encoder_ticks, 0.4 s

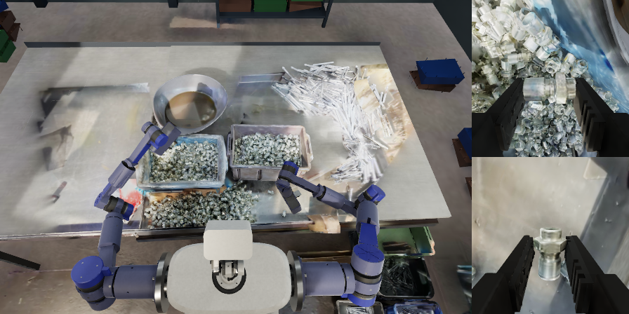R joints -38 65 30 -111 46 124 131, 391 -289 67, 12 -28 -95, -91 -40 0, 21. L joints 21 79 -44 -74 -47 99 -90, 653 279 177, 34 -14 -93, 67 -66 35, 31. Camera -125 -7 1334, 52 -2 -85, -2 -100 1
1617,2792,2389,783,2572,3458,3538,21,2290,2945,1549,1201,1517,3169,1023,31

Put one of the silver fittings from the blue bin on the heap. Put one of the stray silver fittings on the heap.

1642,2896,2349,817,2549,3472,3526,0,2338,2901,1550,1027,1533,3222,1007,0
